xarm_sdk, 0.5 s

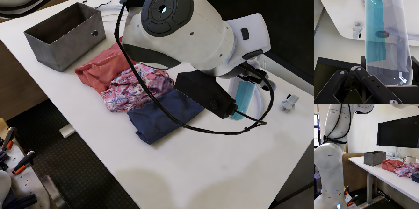R 671 -410 224, 73 -16 -67, 7 98 -17, 65. Camera 232 -529 582, 46 44 -78, 72 -70 3
arm.set_servo_cartesian([670.9, -410.2, 223.8, -165.9, 46.7, -173.7])
arm.set_gripper_position(626)

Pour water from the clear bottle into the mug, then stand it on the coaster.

arm.set_servo_cartesian([725.2, -363.7, 233.2, -160.2, 43.4, -160.6])
arm.set_gripper_position(245)
